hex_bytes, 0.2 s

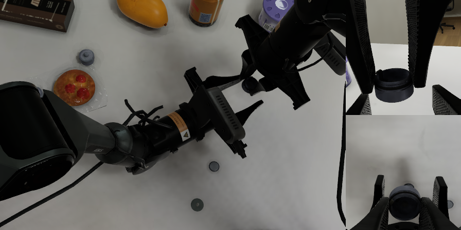R 196 580 311, -13 99 0, 52 7 -85, 24. L 195 614 307, 85 6 53, 52 6 -85, 50. Camera 708, 10 92 39, 99 -10 0

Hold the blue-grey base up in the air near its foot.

7F87FD7F8800800800E067FC7FB7FC8008008007F4
